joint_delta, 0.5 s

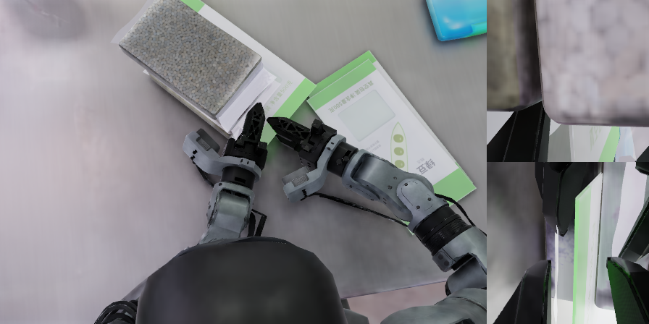R joints -22 -44 30 2 -53 -22 -2, 297 -67 36, 62 73 -30, 22 20 95, 23. L joints -25 10 -54 2 -91 -35 18, 320 -38 35, 91 -34 -23, 14 -27 95, 32. Camera 111 6 687, 20 -2 -98, -12 -99 0

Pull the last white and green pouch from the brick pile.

R512494491494495492465477 L500500501500500500500501
